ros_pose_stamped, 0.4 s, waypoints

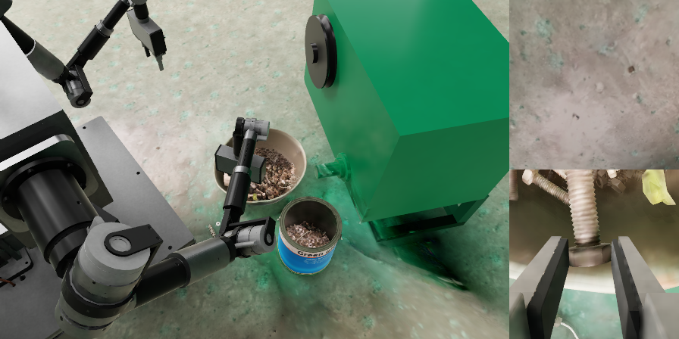R 468 -70 127, -4 -3 -100, 51 -86 1, 18. L 471 422 332, 1 0 -100, 0 -100 0, 82. Camera 47 -680 1294, 35 45 -82, 79 -62 0
right_pose: {position: {x: 0.4683, y: -0.0698, z: 0.1272}, orientation: {x: 0.965, y: 0.262, z: -0.021, w: 0.009}}
right_gripper: {position: 0.0177}
left_pose: {position: {x: 0.4708, y: 0.4221, z: 0.3320}, orientation: {x: -1.000, y: 0.001, z: -0.005, w: 0.002}}
left_gripper: {position: 0.0820}

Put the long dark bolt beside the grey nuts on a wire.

right_pose: {position: {x: 0.3878, y: -0.0364, z: 0.1527}, orientation: {x: 0.897, y: 0.440, z: 0.043, w: -0.025}}
right_gripper: {position: 0.0116}
left_pose: {position: {x: 0.4707, y: 0.4220, z: 0.3318}, orientation: {x: -1.000, y: 0.001, z: -0.005, w: 0.002}}
